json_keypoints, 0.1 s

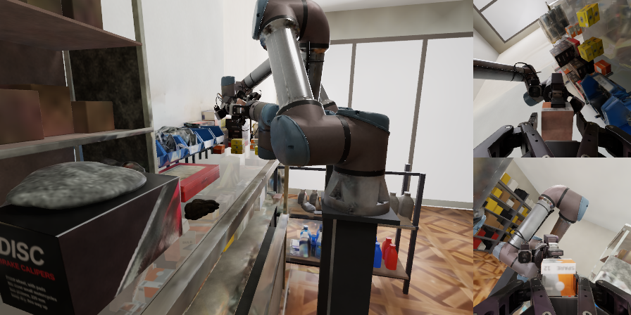R 423 -151 252, -47 88 1, 75 40 53, 46. L 417 -144 252, 59 -80 9, 47 25 -85, 66. Camera 105 1018 264, 27 -94 -19, -96 -27 0
{"right": {"points": [479.9, -256.7, 250.9, 398.4, -164.0, 234.8, 447.8, -138.0, 269.8]}, "left": {"points": [345.4, -48.2, 241.4, 436.6, -133.6, 215.9, 396.5, -154.9, 288.9]}}

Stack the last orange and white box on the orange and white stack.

{"right": {"points": [489.4, -277.2, 251.6, 423.0, -176.7, 244.8, 442.3, -166.3, 258.1]}, "left": {"points": [343.8, -46.1, 241.8, 435.8, -130.8, 213.7, 394.1, -153.6, 290.0]}}
